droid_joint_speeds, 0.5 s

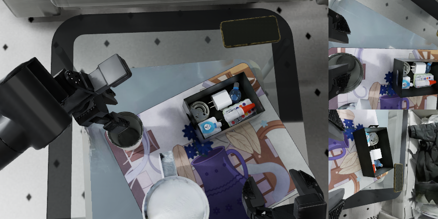R joints 58 -9 -3 -144 -6 27 3, 264 -225 156, 80 12 -59, 14 -99 -1, 82. L joints -44 41 -54 -112 27 76 -35, 417 107 146, 9 -38 -92, -90 -42 8, 39. Camera 187 10 1065, 24 -1 -97, -4 -100 0

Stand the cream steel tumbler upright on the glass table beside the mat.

[0.00, 0.00, 0.00, 0.00, 0.00, 0.00, 0.00, 0.00, 0.04, -0.01, -0.04, 0.09, -0.04, -0.11, 0.01, 0.54]
